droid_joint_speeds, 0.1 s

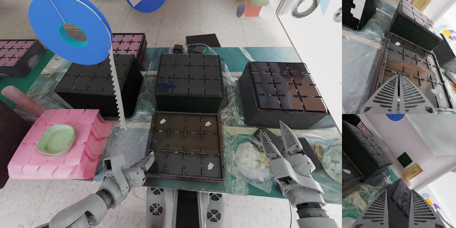R joints -136 -41 5 -145 -17 -27 -13, 471 -288 276, 98 0 -20, 16 -62 77, 58. L joints 127 17 -17 -147 -74 55 27, 379 158 147, 67 -34 -66, 3 -88 48, 1. Camera 212 29 780, 52 8 -85, 8 -100 -5

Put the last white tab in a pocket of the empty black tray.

[0.00, 0.00, 0.00, 0.00, 0.00, 0.00, 0.00, 0.50, 0.11, -0.09, 0.35, 0.29, 0.45, -0.32, -0.25, 1.00]
